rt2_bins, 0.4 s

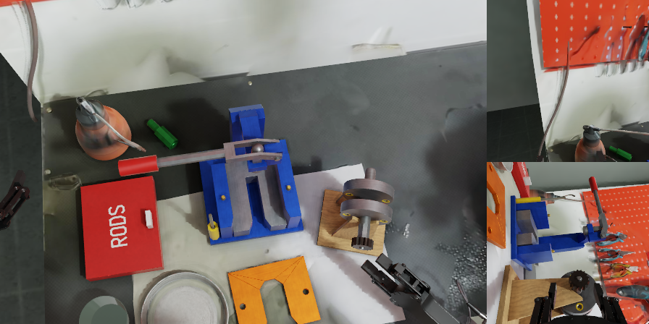R 287 -198 112, 76 63 14, -4 -16 99, 49. L 465 319 226, 93 -27 -25, -27 -96 1, 70. Camera 170 21 918, 36 -6 -93, -15 -99 0

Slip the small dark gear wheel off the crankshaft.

0 148 142 133 127 125 130 187 128 128 128 128 128 128 0
